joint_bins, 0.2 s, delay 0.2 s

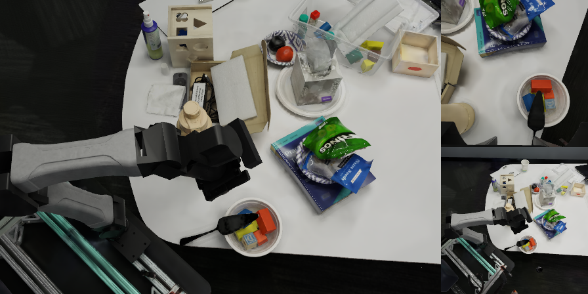R joints -40 71 69 -55 -6 -9, 220 -168 239, 48 -26 -84, -49 -87 -1, 47. Camera 20 -348 978, 32 29 -90, 65 -76 -1

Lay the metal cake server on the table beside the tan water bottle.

109 130 102 143 127 117 138
